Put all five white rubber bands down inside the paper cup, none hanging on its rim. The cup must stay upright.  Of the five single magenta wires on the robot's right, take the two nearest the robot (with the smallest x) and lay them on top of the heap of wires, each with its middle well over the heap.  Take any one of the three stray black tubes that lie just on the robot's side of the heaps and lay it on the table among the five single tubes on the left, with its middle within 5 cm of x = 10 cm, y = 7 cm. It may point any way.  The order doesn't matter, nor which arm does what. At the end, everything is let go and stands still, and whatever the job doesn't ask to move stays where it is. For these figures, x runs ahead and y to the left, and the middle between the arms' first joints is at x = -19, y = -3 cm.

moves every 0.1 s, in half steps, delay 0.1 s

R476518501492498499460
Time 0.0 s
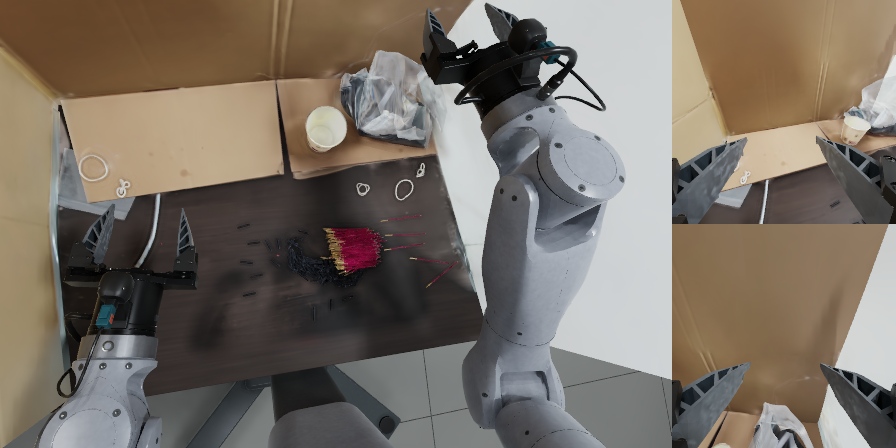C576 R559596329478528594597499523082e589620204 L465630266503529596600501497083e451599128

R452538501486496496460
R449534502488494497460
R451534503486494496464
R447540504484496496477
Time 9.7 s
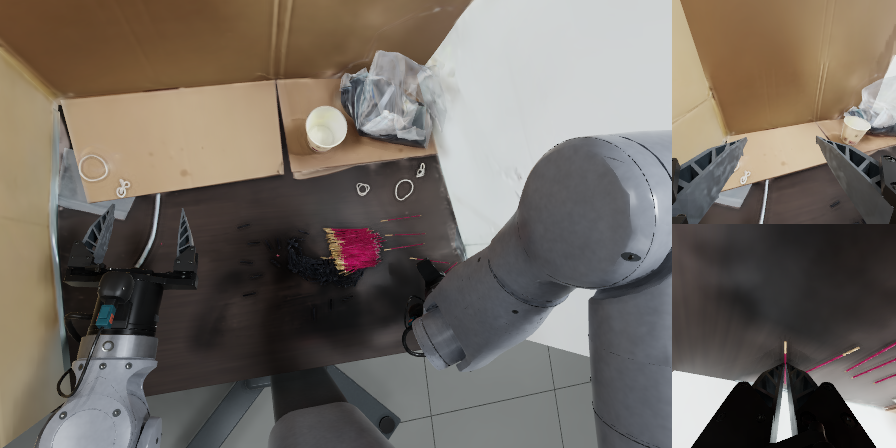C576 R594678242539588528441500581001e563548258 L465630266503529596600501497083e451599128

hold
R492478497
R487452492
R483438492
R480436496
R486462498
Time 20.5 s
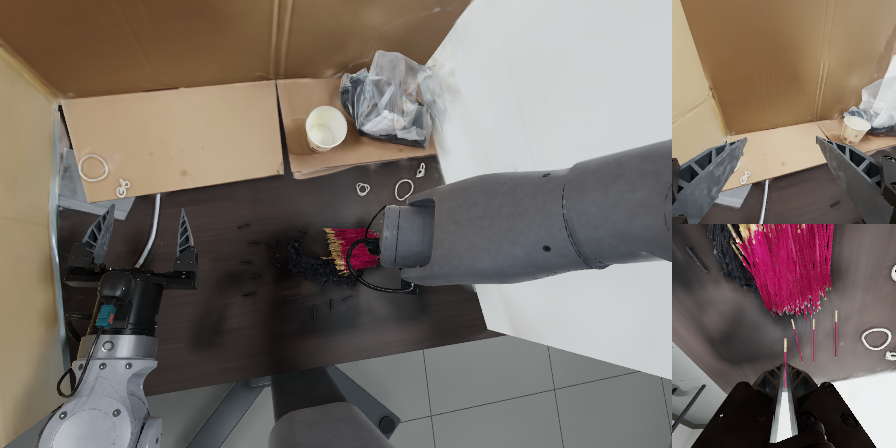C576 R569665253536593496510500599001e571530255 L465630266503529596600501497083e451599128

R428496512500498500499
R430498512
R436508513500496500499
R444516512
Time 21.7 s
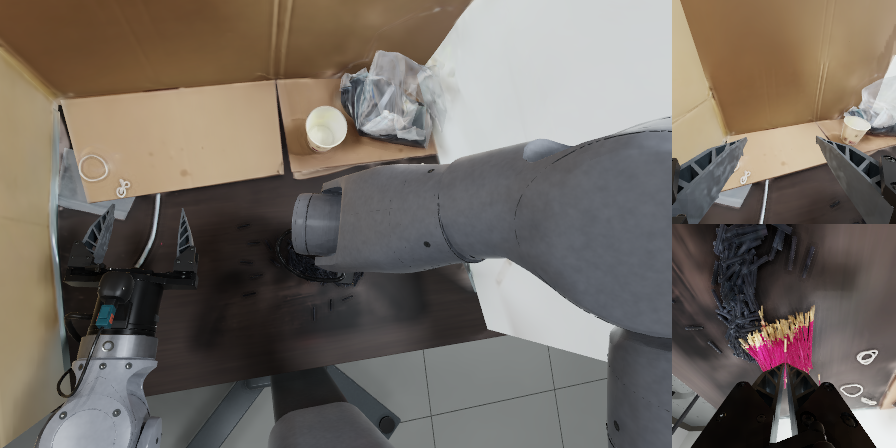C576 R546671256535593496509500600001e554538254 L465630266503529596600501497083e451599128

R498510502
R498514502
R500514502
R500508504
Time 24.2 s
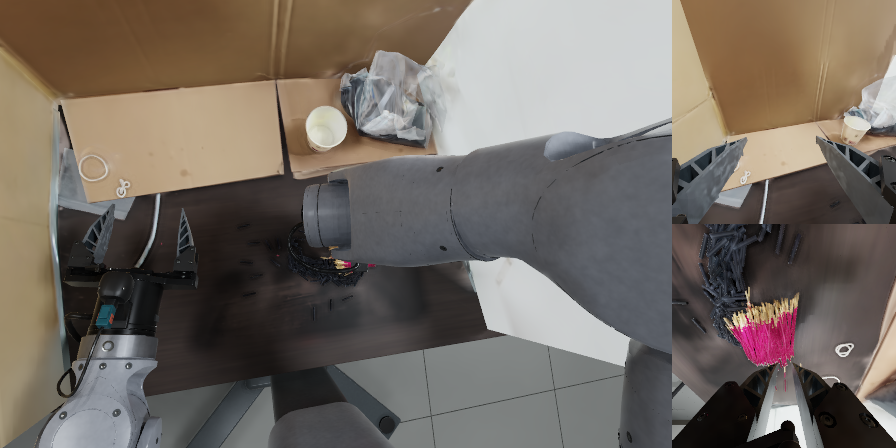C576 R551666265536593505489499599015e553533253 L465630266503529596600501497083e451599128

R543496549501462494500
R543496549501464494500
R542496553502464496500e516496504
R540496553502464496500e522496504
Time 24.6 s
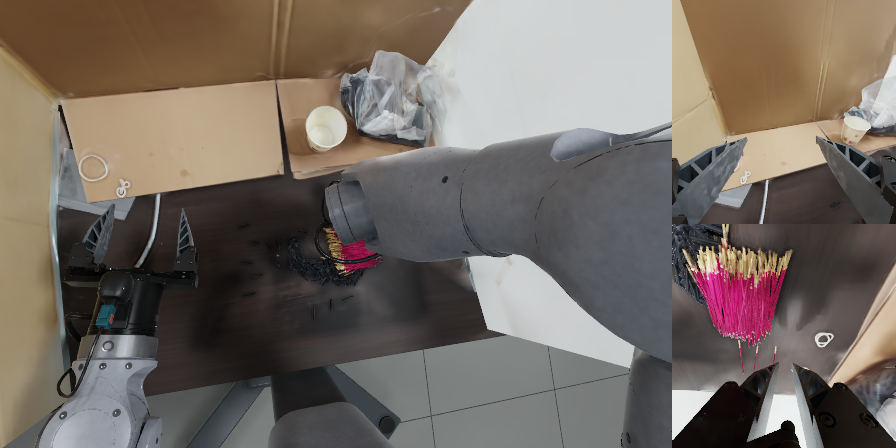C576 R559666276536592516461499592015e553531252 L465630266503529596600501497083e451599128

R527498527500480498500
R524498523500484498500
R521498527500480498500
R523498527502482498500
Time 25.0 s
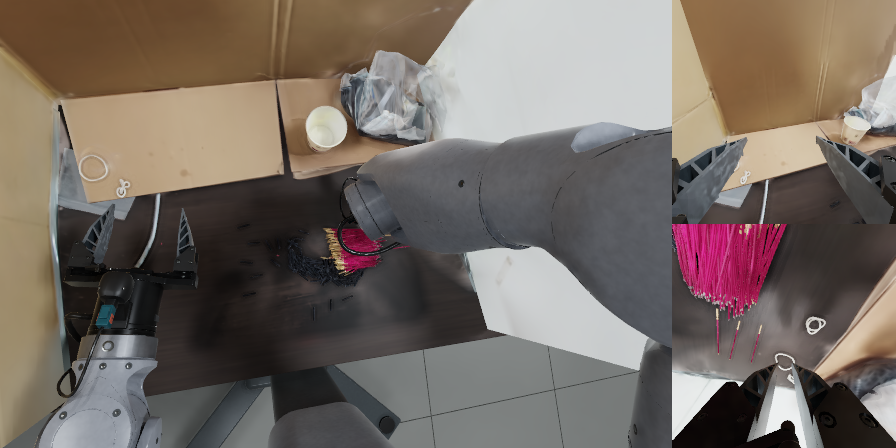C576 R565665282535591522447500585015e555531253 L465630266503529596600501497083e451599128

R517498524502486498500
R511498513500492500500
R507498511500492500500
R509498513502492500500
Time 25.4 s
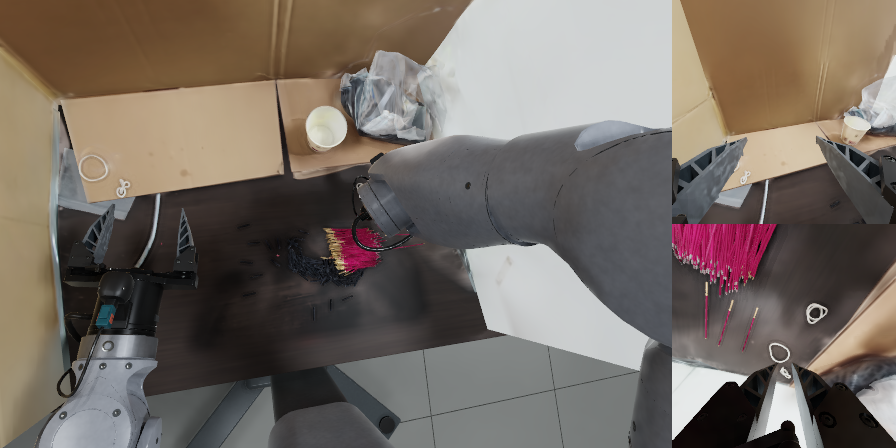C576 R567665285533591525440500580015e555531253 L465630266503529596600501497083e451599128

R511498513502492498500
R511498511500492498500
R509500513500492500500e514500504
R509500513500492500500e514500504
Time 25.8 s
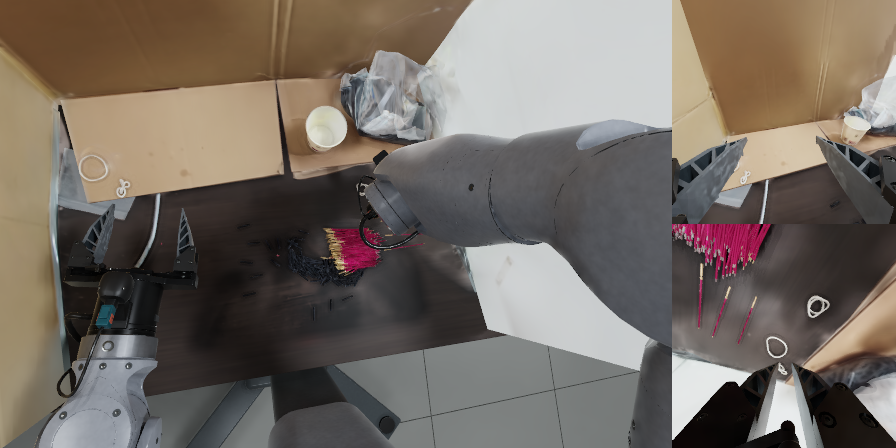C576 R569665288532591528435500576015e556531253 L465630266503529596600501497083e451599128

R506500505
hold
hold
hold
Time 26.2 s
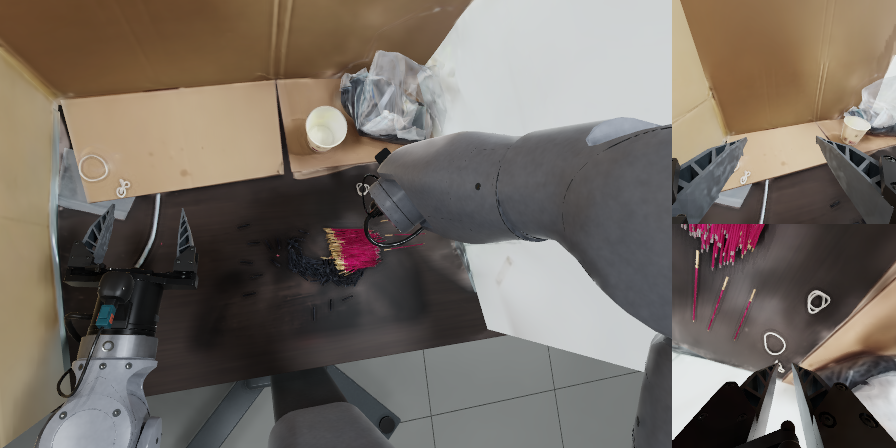C576 R569665289532591528434500575015e557532254 L465630266503529596600501497083e451599128

R504518502
R507536507
R509550507
R511554505
R508542501
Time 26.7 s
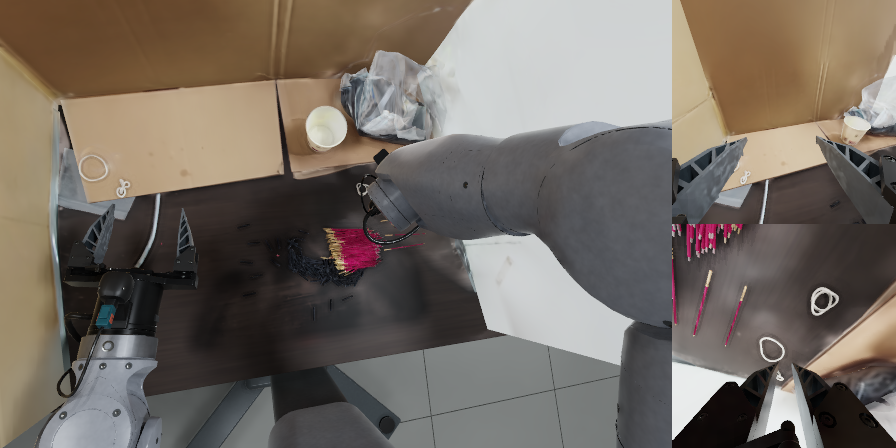C576 R571673291532591528434500575015e557538255 L465630266503529596600501497083e451599128

R506528501
R502518502
R502516502
R502510502502500500484
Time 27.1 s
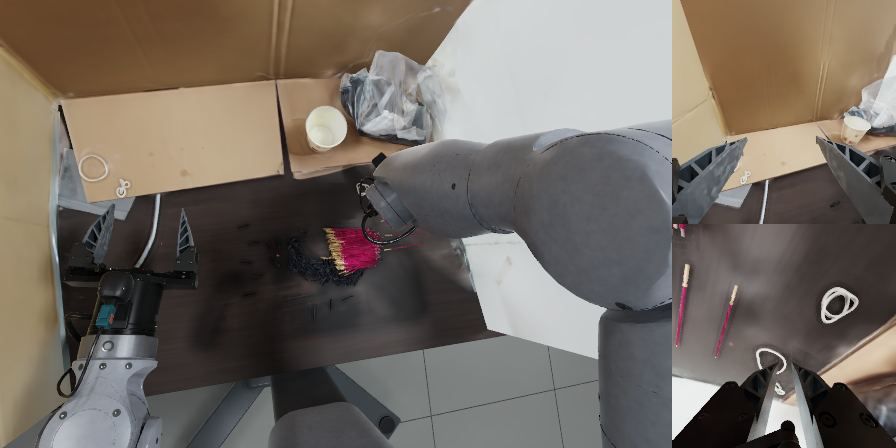C576 R572678291532591528434500575015e558543256 L465630266503529596600501497083e451599128

R502504502502500500484
R500502498500500500495
hold
hold
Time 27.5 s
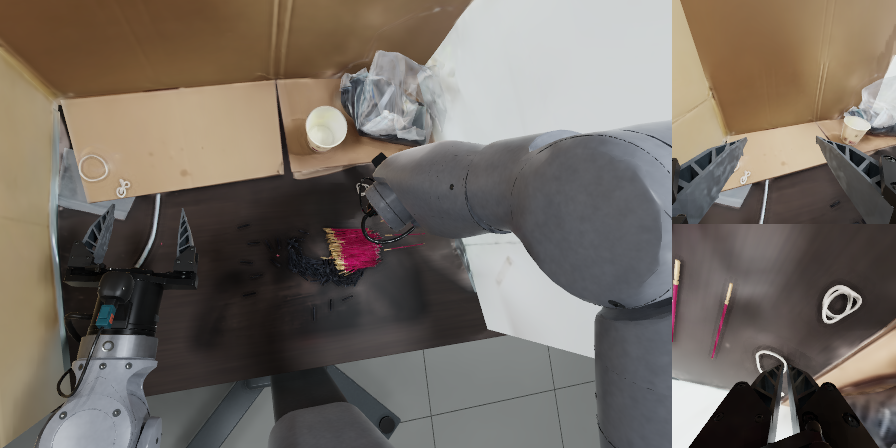C576 R572678291532590528434500575002e558542256 L465630266503529596600501497083e451599128

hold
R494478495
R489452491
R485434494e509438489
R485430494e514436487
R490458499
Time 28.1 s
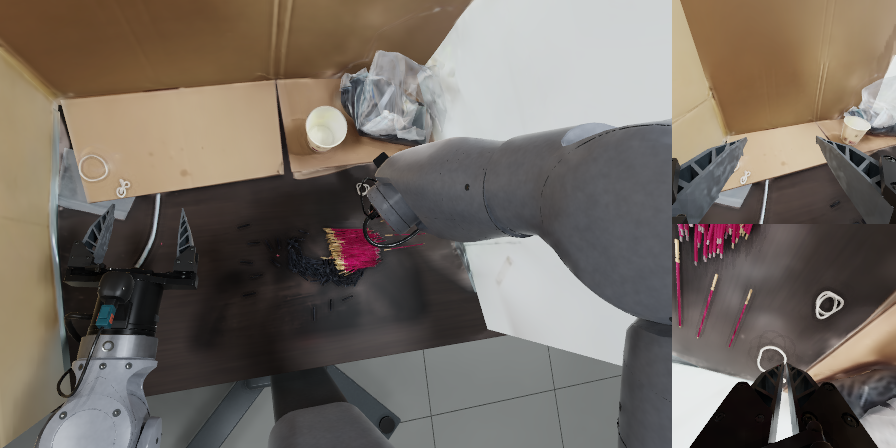C576 R570667288532591528434500575000e558535255 L465630266503529596600501497083e451599128

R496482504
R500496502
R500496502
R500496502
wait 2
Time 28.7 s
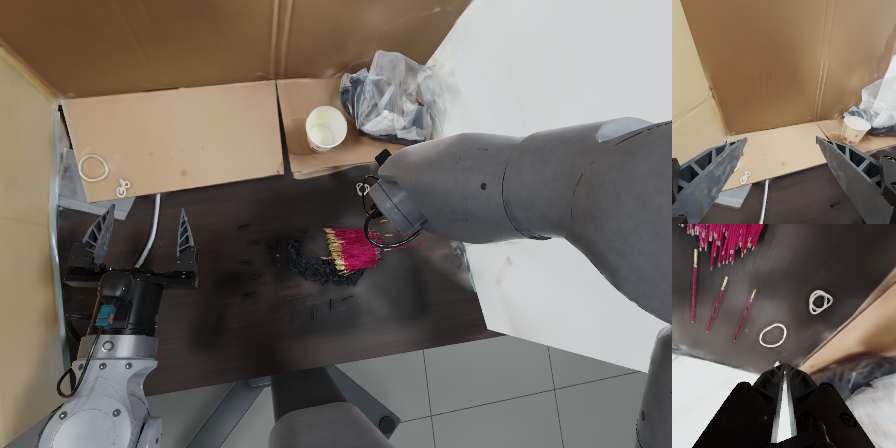C576 R570666289532591528434500575000e559532254 L465630266503529596600501497083e451599128

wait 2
R487514488500504500517
R476528479500510500517
R482546484498510500512
R494556495500506500500
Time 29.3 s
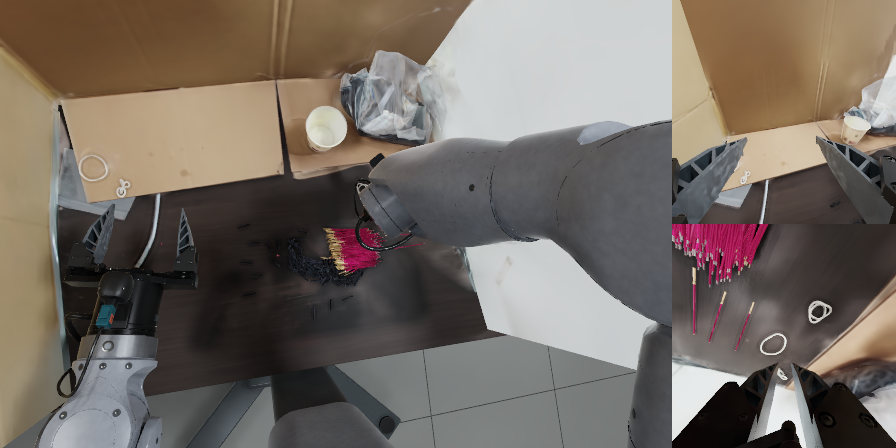C576 R567670286533591526438500579015e558536255 L465630266503529596600501497083e451599128

R504546500
R508532501
R507520507
R506518505
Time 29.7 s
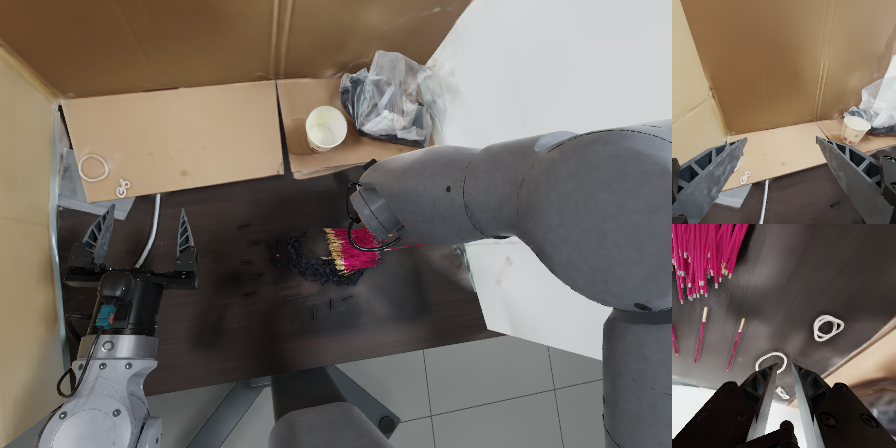C576 R568677286534590526439500579015e558542256 L465630266503529596600501497083e451599128

R504510502500500500484
R502504502500500500484
R500500500500500500495
R500500500
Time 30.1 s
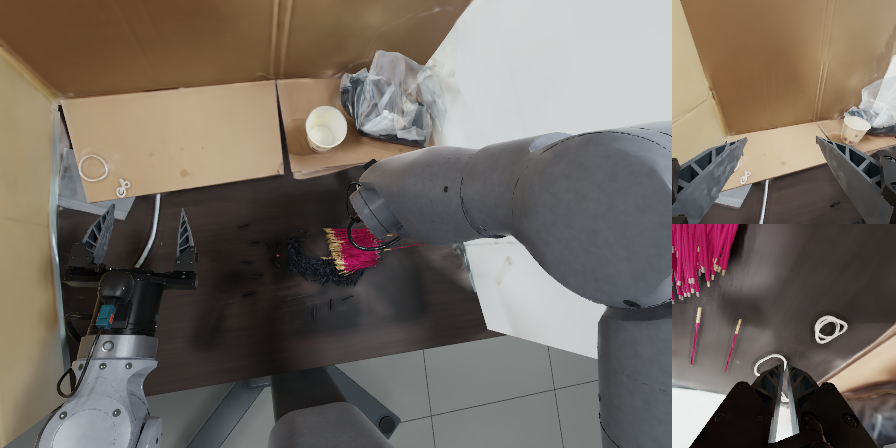C576 R568678287534590526439500579001e558542256 L465630266503529596600501497083e451599128

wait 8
R500476500
R500450500
R500434502
R498434502
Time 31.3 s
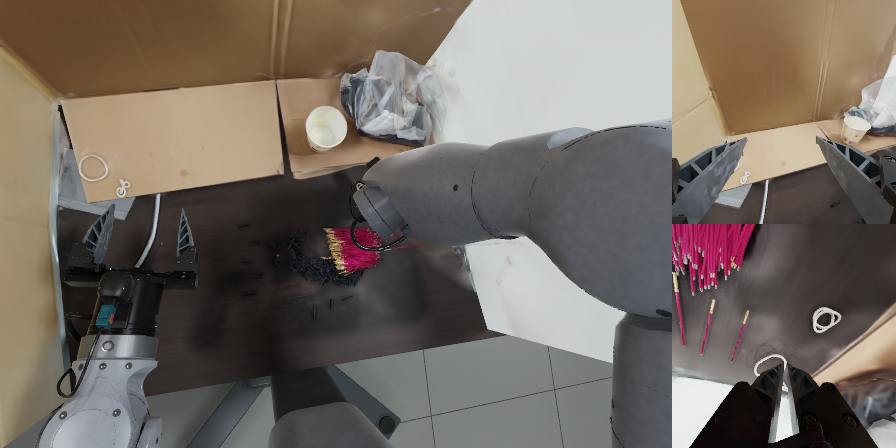C576 R568669287534590526439500579001e558536255 L465630266503529596600501497083e451599128

R498460502
R498484500
R498498496
R498500496
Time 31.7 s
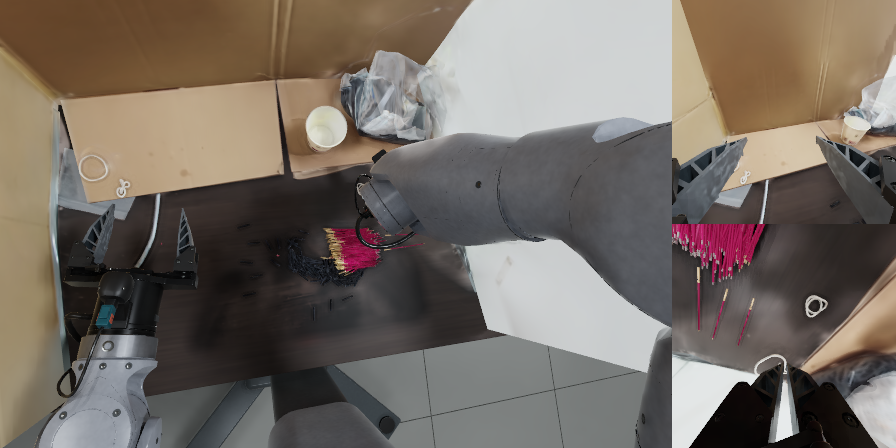C576 R568665287534590527439500579001e559532254 L465630266503529596600501497083e451599128

R498500496
R498500496
hold
hold
hold
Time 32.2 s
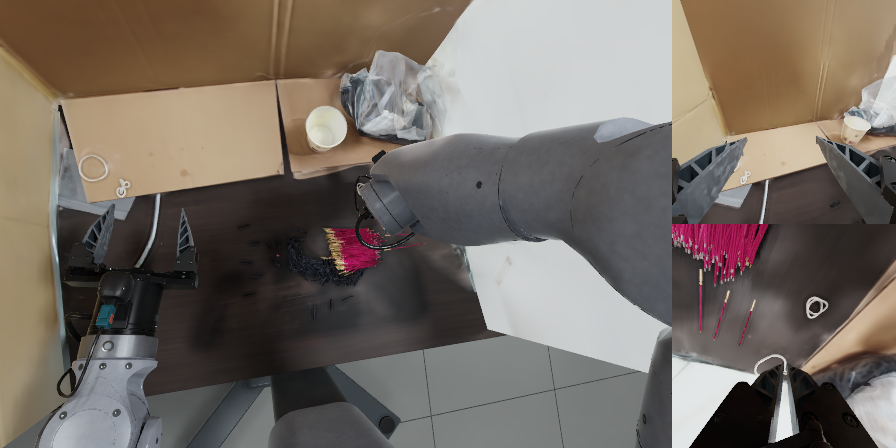C576 R567665286533591525439500580001e559530253 L465630266503529596600501497083e451599128

hold
R478486514499502508499
R457470527496502514499
R436452547498502520499
R425444556497504524499
R421440559497504526499
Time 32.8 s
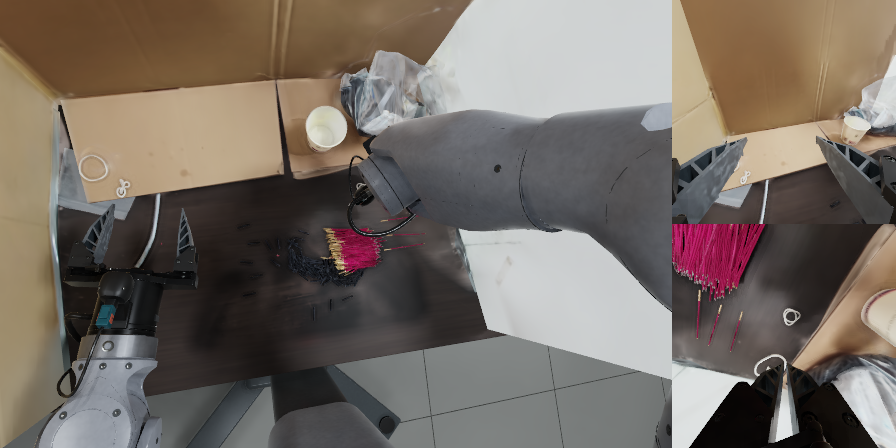C576 R554657293520596520441495581001e561526252 L465630266503529596600501497083e451599128

R421440561499504524499
R429454554499504522499
R434468549498504520499e523508507
R443476542498504518499e521516510
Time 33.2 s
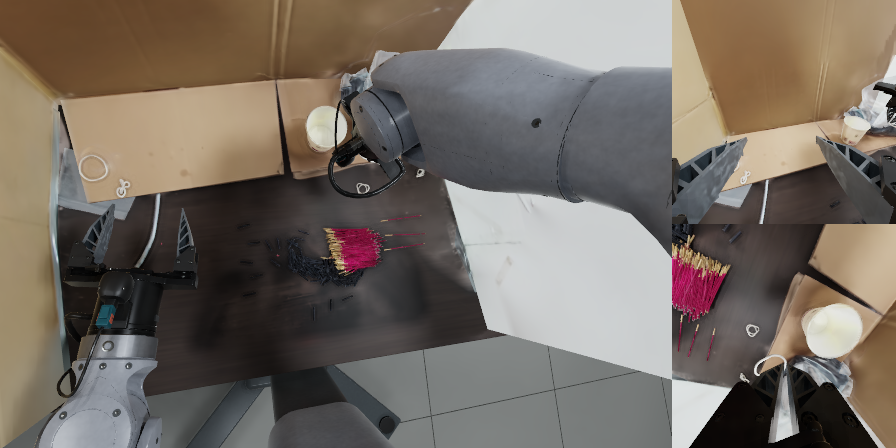C576 R540648303506598518444489582001e564524252 L465630266503529596600501497083e451599128

R448488536498504518499
R458498529498502514499
R465502524499502510499
R472502519497502508499
